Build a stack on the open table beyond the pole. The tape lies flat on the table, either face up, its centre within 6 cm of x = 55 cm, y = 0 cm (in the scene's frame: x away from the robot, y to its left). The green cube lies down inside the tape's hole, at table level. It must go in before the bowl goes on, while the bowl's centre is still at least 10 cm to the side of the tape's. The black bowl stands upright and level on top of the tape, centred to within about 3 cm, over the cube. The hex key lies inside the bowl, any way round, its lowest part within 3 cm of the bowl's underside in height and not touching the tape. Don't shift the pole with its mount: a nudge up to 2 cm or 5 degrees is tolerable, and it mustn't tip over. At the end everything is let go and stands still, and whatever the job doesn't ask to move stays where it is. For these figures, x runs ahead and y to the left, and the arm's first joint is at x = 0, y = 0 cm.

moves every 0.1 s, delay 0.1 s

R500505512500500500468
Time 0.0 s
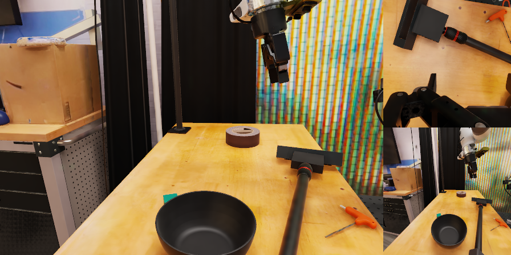C516 R553521403520597487490489401088e648440362

R499511524500500500468
R499517540501501501471
R498521552502501502481
R498525566503502503491
R497527574503502503500
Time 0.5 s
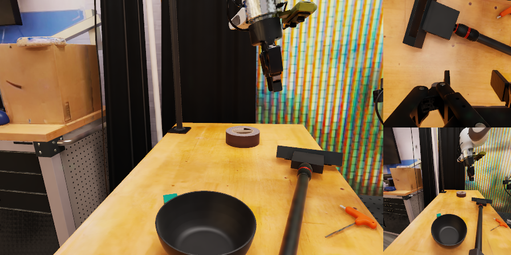C516 R553525412518598487488489401056e645440364

R496528581504502503500
R495528585504502503500
R493528587505502503500
R492528587504502503500
R491528587504502503500
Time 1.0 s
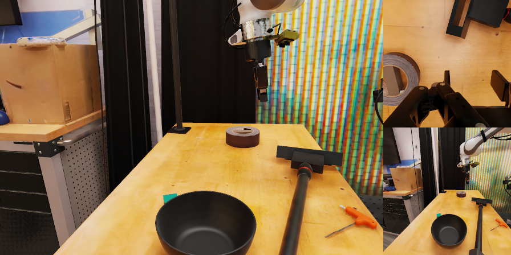C516 R553537440512599491483493402056e634441370

R490529586503503504500
R488531585503503505500
R488532585503504506500
R488533577504504506500
R488532571504504506500
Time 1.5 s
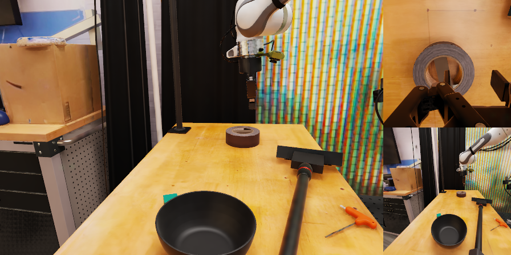C516 R552549470506600496478497402056e619446381

R489531555504503505500
R489530543503502504500
R491520528502501503500
R491510517
R492501511
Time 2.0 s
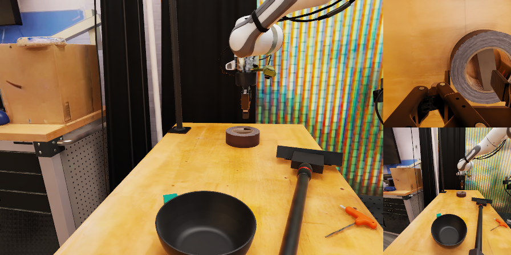C516 R550561486503600500474501403056e609453389

R492495507500499503500
R493494506500499503500
R496496505
R498499503
hold
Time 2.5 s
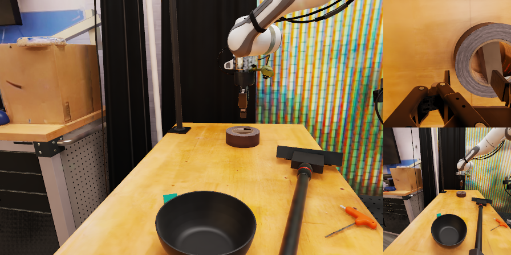C516 R548560488500600501475501403056e608454390

R500503499
R500502498
hold
hold
hold
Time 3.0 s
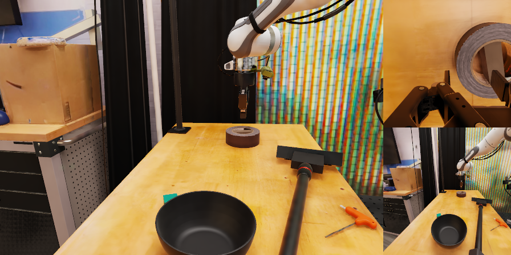C516 R548560488500600500475500403056e607455391

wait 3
R501509499
R501518499
R501531499
R501540500
R501544501
R501543501
R501535501
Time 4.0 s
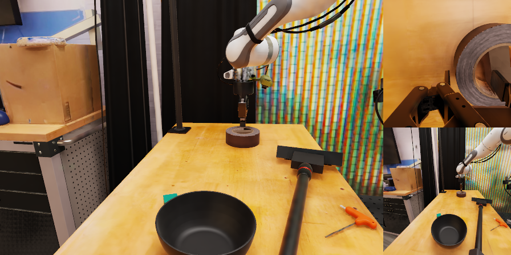C516 R548570488501600499475499403056e604457393

R501527501
R501516501
R501508501
R501503501
R500502500
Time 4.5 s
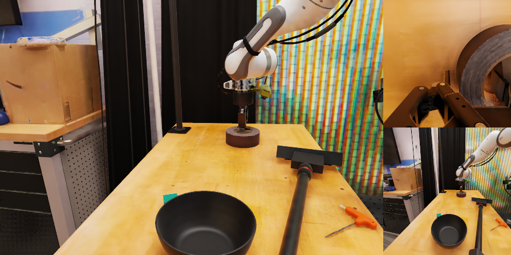C516 R548578488501600499475499403056e601460395

R501502499
R501501498
R501500497
R500498498
R500497498
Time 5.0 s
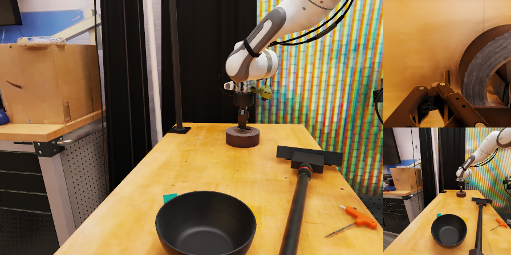C516 R548580488501600500475500403056e601460395

R500497498
R500497498
R500498498
R500499498
hold
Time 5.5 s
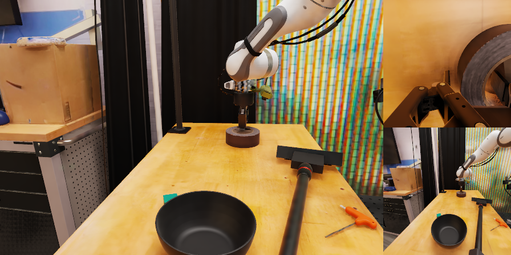C516 R548579488500600500475500403056e602460395

hold
hold
hold
R500500501500500500460
R500500501500500500460
R500500501500500500460
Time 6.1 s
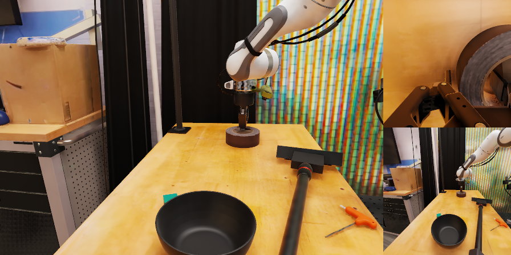C516 R548579488500600500475500403049e602460395

R500500501500500500460
R500500500500500500466
R500500500500500500470
R500500500500500500470
R500500500500500500470
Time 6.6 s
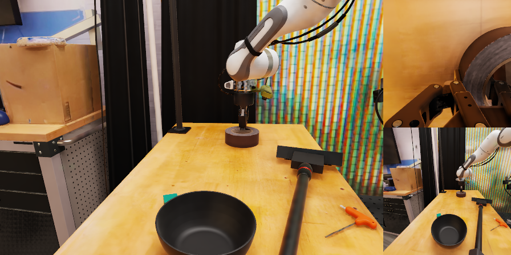C516 R548579488500600500475500403031e602459395

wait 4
R499491498
R498482496
R493478484
R487474471
R480475450
R475478434
R472481422
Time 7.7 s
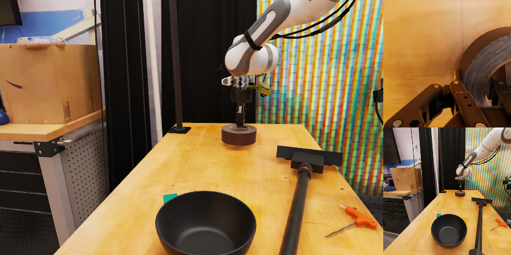C516 R543574481498600500476499403031e604456391

R471484417
R471487416
R471489419502502499490
R472491421503502499490
R471492423503502499490
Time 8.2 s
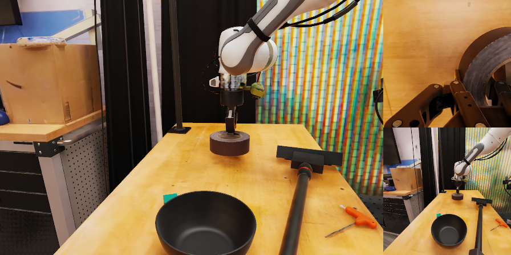C516 R530571449500600497477497403031e608450379

R471494424503502499490
R469496424503503500490
R471499431503503500490
R472502436504503500490
R480509456504502500490
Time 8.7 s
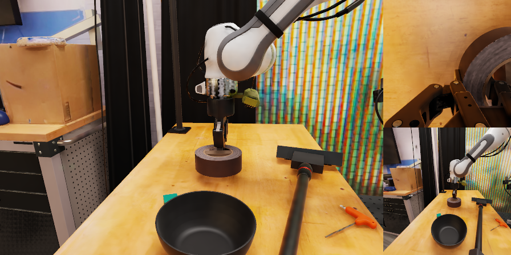C516 R518572418500600497477497403031e610447372

R487516473504502500490
R494517492503502500490
R497518504503503500490
R497512508503503500490
R495507508503503500490
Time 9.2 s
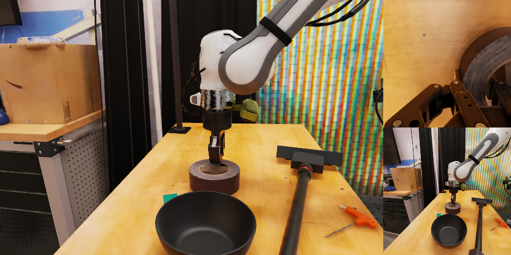C516 R516578406500600498477498403031e608448369

R495502507503503500490
R495500507503502500490
R495499507502502500490
R495499507502502500490
R495500507502502500490
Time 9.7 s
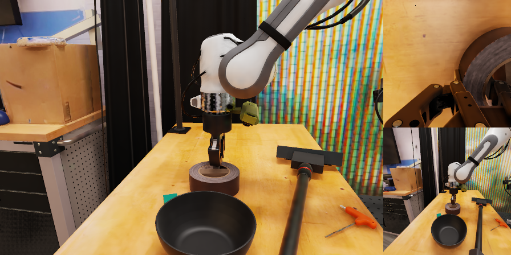C516 R515579407500600498476498403031e608448369

R496500506
R497500505
R497500504
R498500503
R499500502
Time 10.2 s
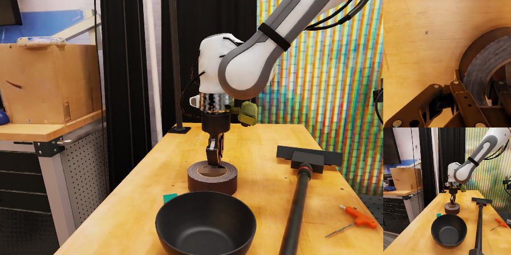C516 R514579408499600500475500403031e607448369

hold
hold
hold
R501499499
R501499499
R501499499
R501499499
R501499499
R501499499
R501499499
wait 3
R501499499500500500522
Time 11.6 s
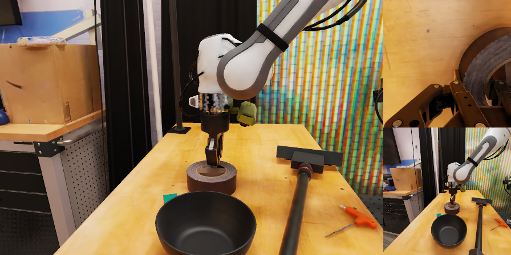C516 R514579409500600500474500403031e606449369

R501499499500500500522
R501499499500500500522
R501500499500500500514
R503501498500500499505
R503502498
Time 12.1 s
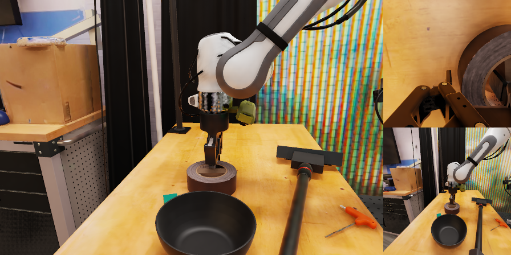C516 R514578409500600500474500403052e607449369

R502502499
R501501499
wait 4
R501489499
R501476499
R495464494500496501500
R489455490500492501500
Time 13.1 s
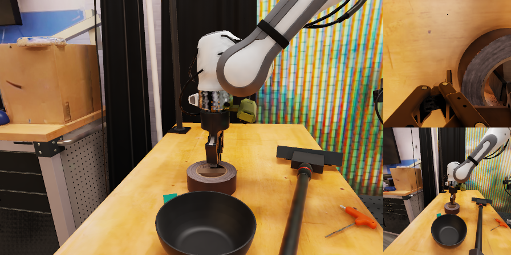C516 R515576408501600500475500403052e608448369

R474459475500484501500
R461467461500476501500
R450478451500472500500
R444488447500471500500
R445496452500472499500
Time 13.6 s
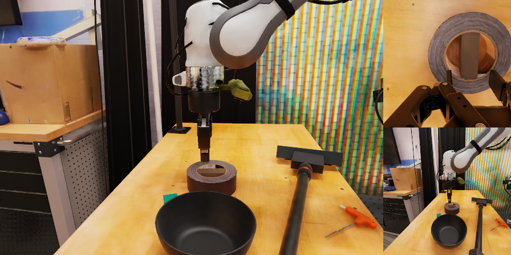C516 R505562396499600500496500400052e611446366

R447502460500473499500
R453506470500475498500
R458507476500476499500
R469507487500482499500
R478507495500489499500
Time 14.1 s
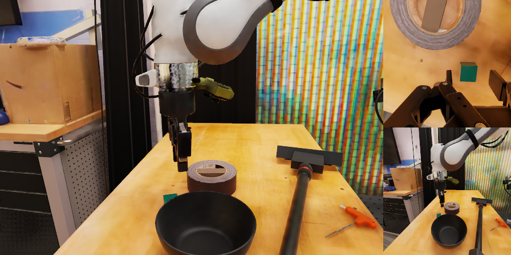C516 R491560380499600500526501403052e603450364

R486506500500494499500
R489505502499496499500
R491504502499496500500
R492504502499497500500
R493504502
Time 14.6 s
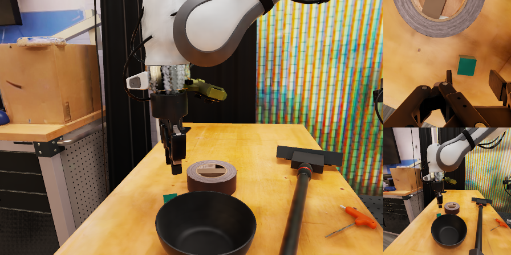C516 R488561379500600501532501405052e600452363

R495504501
R497502501
hold
hold
R501498498
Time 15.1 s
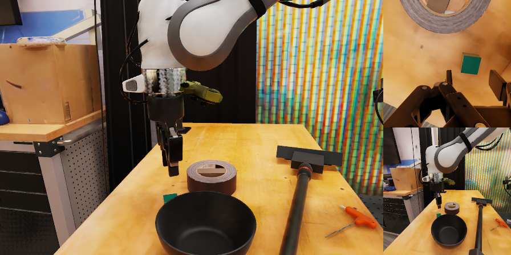C516 R487562380500600501534501406052e598453364

R501499497
R501499497
R501499497
R501499498
hold
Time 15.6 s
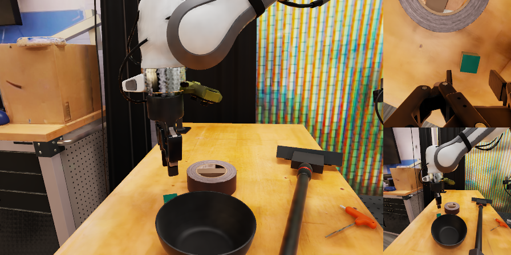C516 R486562379500600500533500406052e598453364

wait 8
R500507495500505500500
R498515489500511500500
R498528489500512500500
R497539491501511500500
R495546495501508501500
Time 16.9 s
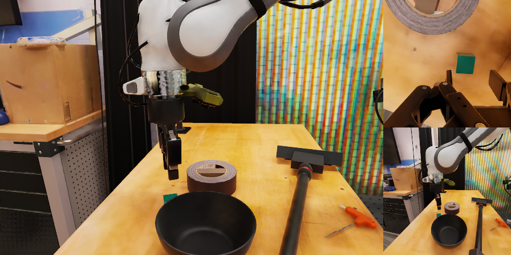C516 R487564377501600499527499404052e597453364

R494548498502506501500
R493541499502504501500
R493533499502503502500
R493522498501502502500
R494513498501502502500
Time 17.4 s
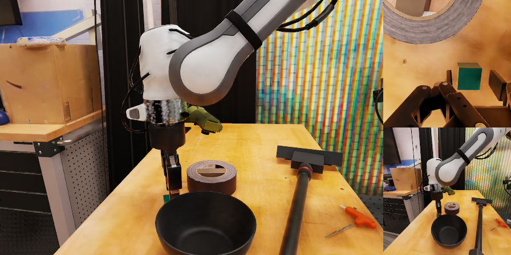C516 R487576377502600499523499403052e593456364

R494508498501502502500
R494506498501502502500
R494506498501502502500
R495506498501502502500
R496507498
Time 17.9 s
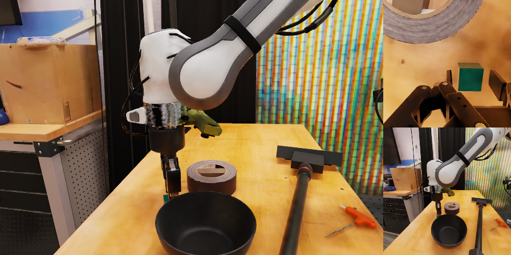C516 R487578377501600499523499403052e592457364

R497506499
R499505500
R500502502
R500500503
R500498502
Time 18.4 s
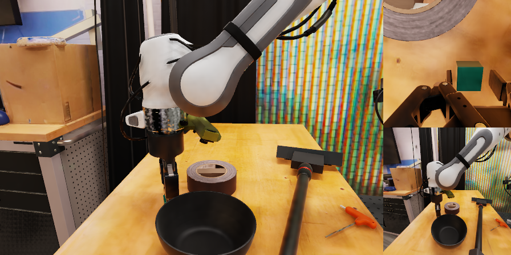C516 R486580376500600499521499402052e591458363

R500498501
hold
hold
hold
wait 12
R501500500500500499460
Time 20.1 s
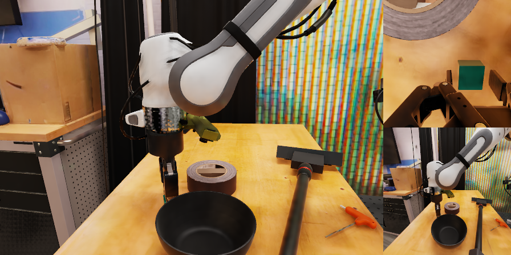C516 R486580376500600500521500402052e591458363

R501500500500500499460
R501500500500500499460
R501500500500500499461
R501500500500500500470
R501500500500500500470
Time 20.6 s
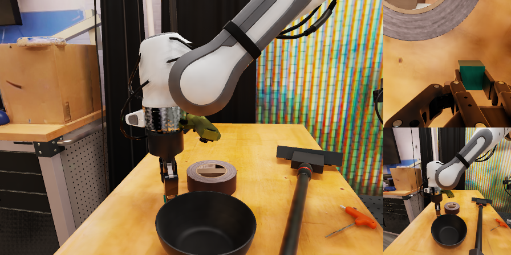C516 R486580376500600500521500402030e591457363

R500500501500500500470
R500500501
hold
R500500500
hold
R500489500
R500478500
R503465502
R505456504
R520455516
R534457527
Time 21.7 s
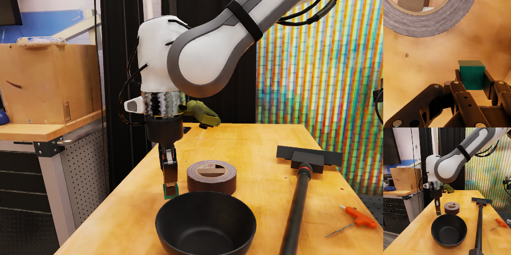C516 R486571377500600499521499402030e595455363

R549469539
R561481545
R561494542
R556503536
R543511525502497501490
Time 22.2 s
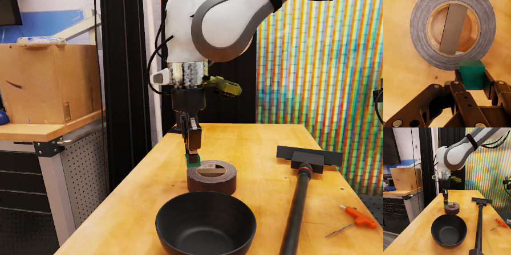C516 R501560391501600498519498402030e607448365

R531516517502497502490
R518514509503497502490
R510510505502497502490
R504505504502497502490
R501502504502497502490
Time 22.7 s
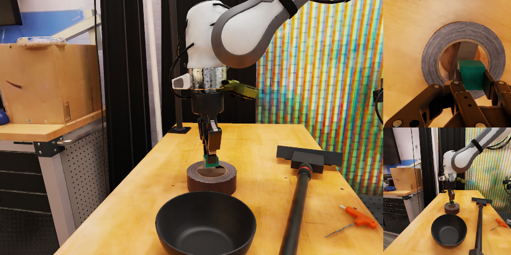C516 R510564396502600498519498402030e612446366

R501501504502498503490
R501501504502498503490
R502501504502498502490
R502501503
hold
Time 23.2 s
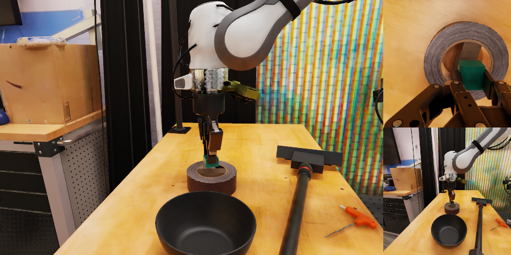C516 R510564397500600499521499402030e613445366

hold
hold
hold
hold
hold
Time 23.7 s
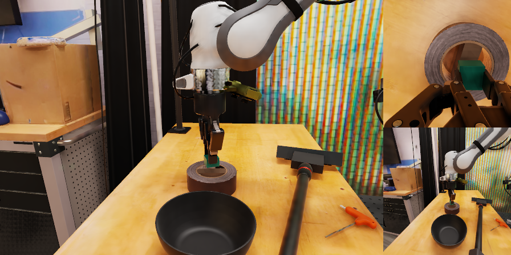C516 R510564397500600500522500402030e614445367

hold
R500507500
R500515500
R500523499
R499530500
R498535500
R497537501
R496533501
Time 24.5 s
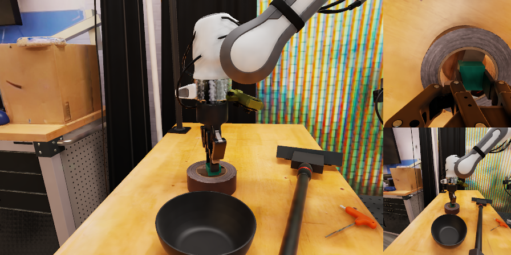C516 R511571397499600500522500402030e612446367

R496529500
R495520500
R495512500
R495507500
R495505500
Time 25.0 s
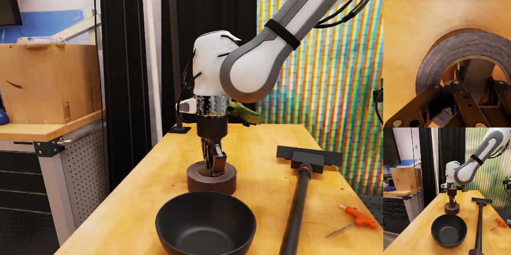C516 R512578397500600501522501402030e607448367

R495504499
R495504499
R495504499
R496504499
R496503500
R496501500
R497500501
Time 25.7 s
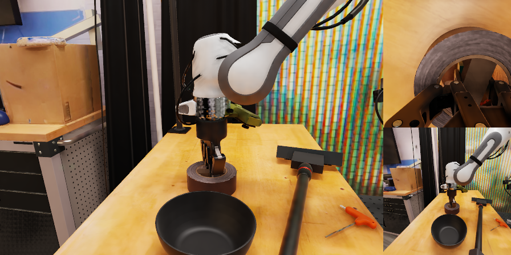C516 R511580397500600500521500402030e606449368

hold
hold
hold
hold
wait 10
R502499499500500500514
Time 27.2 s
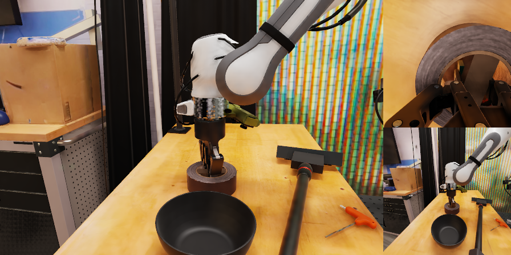C516 R510580397500600500521500402030e605449368

R502499499500500500505
R502499499500500500505
hold
hold
hold
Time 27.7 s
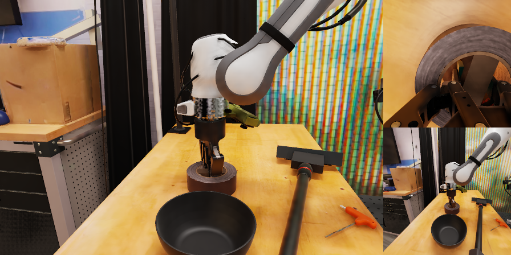C516 R510580397500600500521500402035e605449368

hold
hold
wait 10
R499493500
R499485501
R499473500
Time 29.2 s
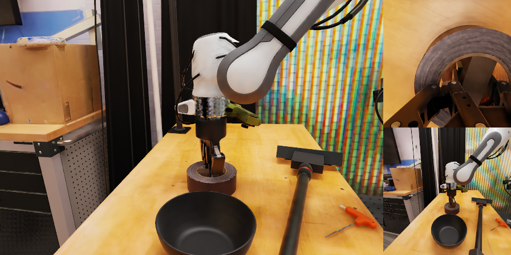C516 R511579397499600500521500402035e607448367

R500464500
R500451491498505499500
R499443483496510499500
R497446460493519499500
R495453438490525499500
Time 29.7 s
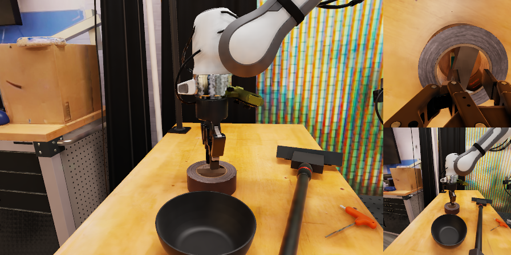C516 R511565394499600497517497401035e614445366

R495468427489527499500
R495480426489526499500
R498491438490525499500
R500498449490525499500
R501500469493519499500
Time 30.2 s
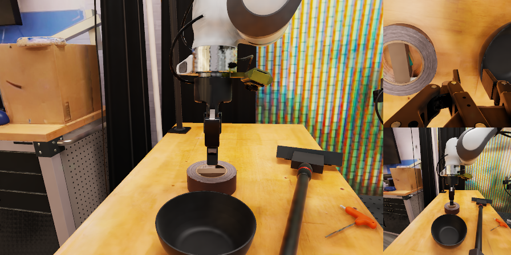C516 R510554370496599484488484402035e622442363

R500501484496512499500
R498501494499507500500
R497501497499505500500
R497501497500504500500
R497501497500504500500
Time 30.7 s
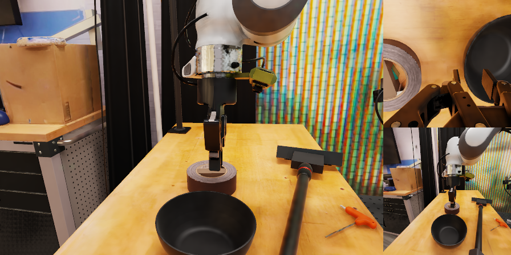C516 R511554365496598481478480404035e624442362

R497501498500503501500
R497501498
R498501498
hold
hold
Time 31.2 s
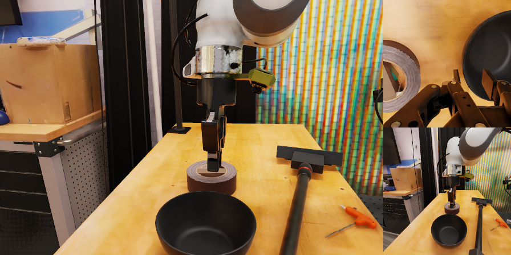C516 R510554364495598481475480405035e624442362

hold
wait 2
R499509499
R498518497
R497528495
R496536494
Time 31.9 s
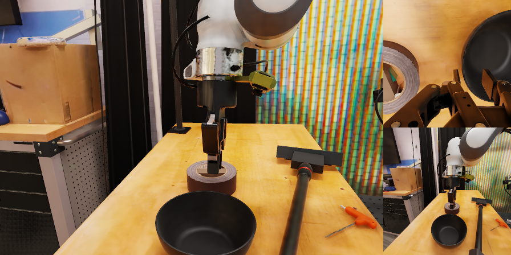C516 R510555363494598481475480405035e623442362

R495539494
R495539494
R495532496
R495526497
R495516499
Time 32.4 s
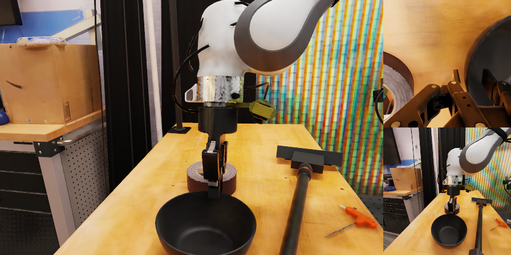C516 R510567361494598481473480406035e617444362

R496509500
R496505501
R496504501
R496503501
R497503500
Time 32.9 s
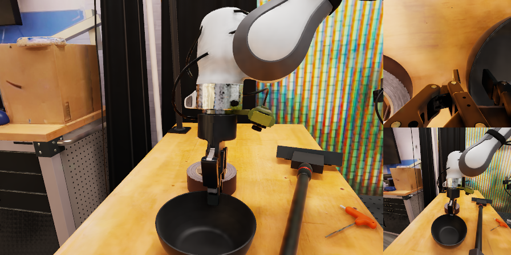C516 R510570361494598481473480406035e616444361

R497503501
R497503501
R496502501
R496501501
R497500501
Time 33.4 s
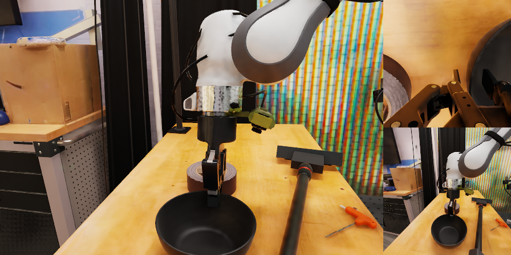C516 R510571360494598481475480405035e615445361

R498499501
hold
hold
hold
hold
